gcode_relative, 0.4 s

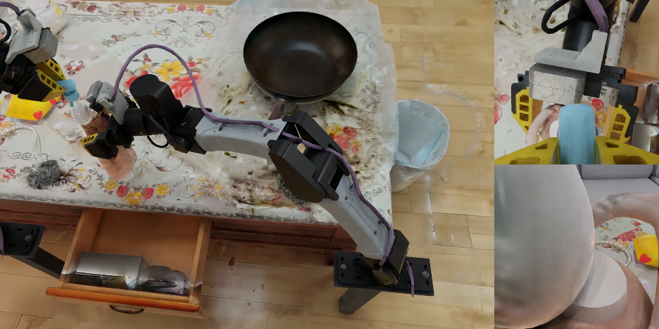R 195 183 682, -2 99 -16, 100 1 -3, 86. L 181 184 819, 14 -61 -78, -97 -23 1, 17. Camera -233 -224 1309, 49 9 -87, 10 -99 -5

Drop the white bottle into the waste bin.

T1 G91 G1 X-0.3 Y0.1 Z0.1 A-0.2 B-0.2 C0.4 S43.5
T2 G91 G1 X-0.7 Y0.7 Z0.5 A0.0 B0.0 C0.0 S0.0
